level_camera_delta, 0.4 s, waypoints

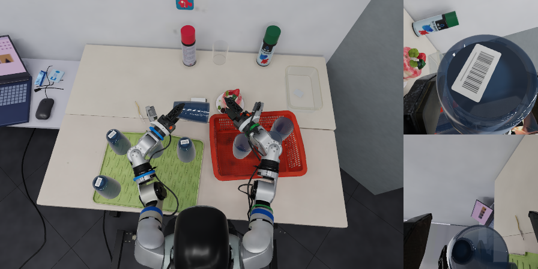R 95 792 450, -63 1 78, 14 99 9, 81. L -66 794 438, 66 -9 75, 12 -97 -22, 64. Camera 1015, 0 92 39, 100 0 0

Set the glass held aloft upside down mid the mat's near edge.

R572522492480521450501 L415491427536507545484
